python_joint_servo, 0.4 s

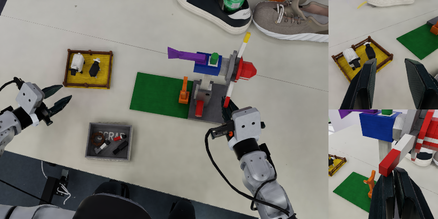R joints -24 -83 8 -28 90 22 -6, 342 -124 236, 83 53 -19, 54 -84 1, 2. L joints 33 90 12 -5 -79 -8 -31, 290 260 140, 81 -47 -35, -50 -87 1, 33. Camera 79 -60 947, 28 8 -96, 27 -96 0
right.servo_j([-0.414, -1.446, 0.146, -0.489, 1.574, 0.384, -0.113])
right.gripper.move(0.002)
left.servo_j([0.568, 1.572, 0.209, -0.093, -1.380, -0.143, -0.533])
left.gripper.move(0.033)

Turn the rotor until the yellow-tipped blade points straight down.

right.servo_j([-0.693, -1.513, 0.155, -0.392, 1.770, 0.568, -0.140])
right.gripper.move(0.003)
left.gripper.move(0.034)
